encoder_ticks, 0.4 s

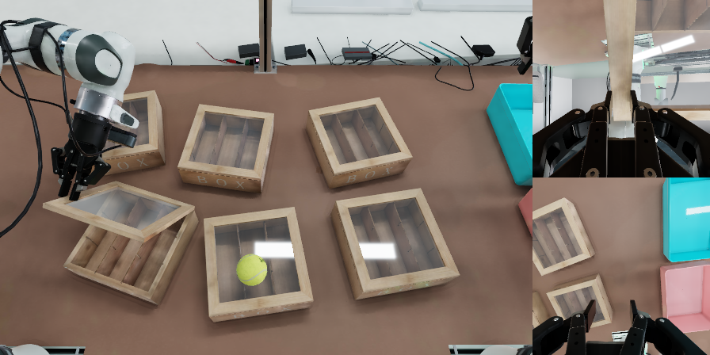R joints 4 -4 -4 -102 0 92 9, 512 -521 419, -10 1 -99, -15 -99 0, 50. L joints -8 28 -10 -101 4 66 -1, 351 426 218, -84 29 -45, -33 -94 1, 24. Camera -4 1 881, 51 0 -86, 0 -100 0
2094,2008,2002,892,2053,3099,2148,50,1961,2370,1932,895,2097,2800,2039,24

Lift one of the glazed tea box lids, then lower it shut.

2107,1906,2018,711,2043,3175,2138,49,1972,2251,1931,742,2090,2925,2049,0
